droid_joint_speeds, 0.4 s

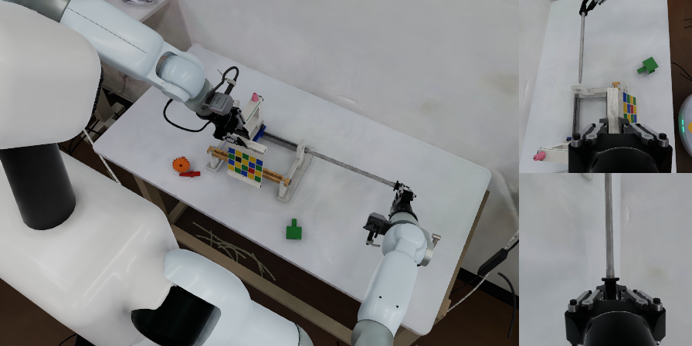R joints -42 37 -2 71 -30 10 -13, 650 -408 112, 83 23 -50, 51 3 86, 21. L joints -57 -65 105 -108 -82 33 5, 479 -7 251, 31 -30 -90, -95 -6 -31, 19. Camera -99 -422 1183, 46 30 -84, 52 -85 -2

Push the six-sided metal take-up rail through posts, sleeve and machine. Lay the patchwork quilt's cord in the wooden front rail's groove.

[0.00, 0.00, 0.00, 0.00, 0.00, 0.00, 0.00, 1.00, 0.04, -0.20, 0.21, 0.35, 0.01, -0.27, 0.17, 1.00]
